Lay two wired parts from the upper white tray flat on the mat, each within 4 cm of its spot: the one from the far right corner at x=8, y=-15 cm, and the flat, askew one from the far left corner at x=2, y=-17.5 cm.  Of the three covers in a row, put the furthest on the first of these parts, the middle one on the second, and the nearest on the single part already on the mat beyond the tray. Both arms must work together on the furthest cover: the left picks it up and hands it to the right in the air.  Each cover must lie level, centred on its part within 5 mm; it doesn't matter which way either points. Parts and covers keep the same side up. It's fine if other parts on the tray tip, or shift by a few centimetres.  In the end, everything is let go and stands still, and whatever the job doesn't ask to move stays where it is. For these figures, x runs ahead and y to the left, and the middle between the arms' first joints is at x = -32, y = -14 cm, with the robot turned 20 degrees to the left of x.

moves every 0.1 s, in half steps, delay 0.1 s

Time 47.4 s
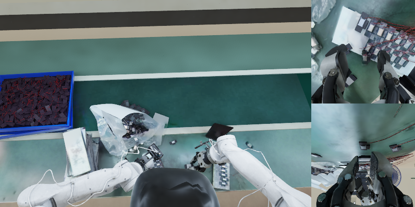C561 R553800325456589494513500401020e621719268 L494795325534586538568506427048e402727272

L452506489497462497500
L454508486497464497500
Re503480507 L454508488495464498500
Re504476511 L454510488496462500500
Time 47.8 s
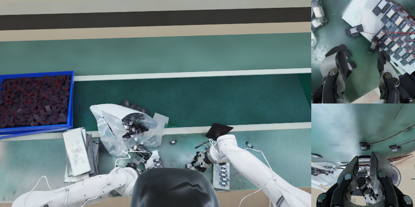C561 R552800325455589494512500401020e621717269 L484797323524587544585503447048e399728266

R505500502 L454510488497464499500e493522460
L473508491497480499500e497522465
L477510492495480498500
L474508495497476497500
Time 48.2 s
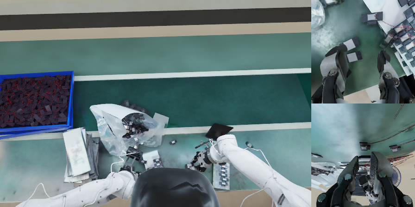C561 R553800325456590495513500401020e621714270 L477799321516588546594501465048e398731261

Re502480510 L476510494497478499500
Re503476512 L481506497500486500500e505520470
L487504499499490498500e507524465
L491508493497488497500
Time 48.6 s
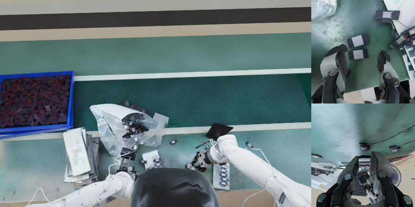C561 R553800325456590495513500401020e621712271 L473800320511588546597500476048e398734257

L488508496499488498500
L487508499499488498500
Re499480509 L487506499498488501500e511524470
Re500478511 L487504499498490501500e516528465
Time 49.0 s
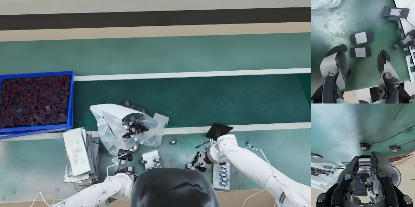C561 R553801325455589495512500401020e621711272 L470801320507588547599500484048e399737253

L496506495497494497500
L497502499
hold
hold
